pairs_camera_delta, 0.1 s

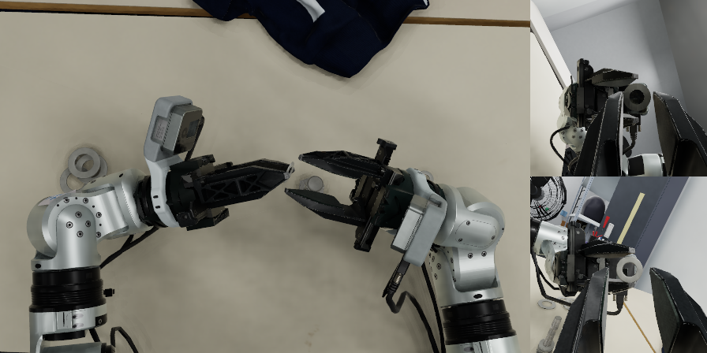R 35 1 524, -91 -22 -34, 32 -90 -28, 26. L 11 -1 524, 92 -20 -35, -31 19 -93, 18. Camera 683, 0 -13 -99

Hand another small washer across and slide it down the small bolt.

R: position x=+16 y=+7 z=-4 rotation rx=-5.0 ry=+3.2 rz=+3.7 grip=+7 | L: position x=-12 y=-3 z=-3 rotation rx=+4.1 ry=-4.2 rz=-1.0 grip=-18
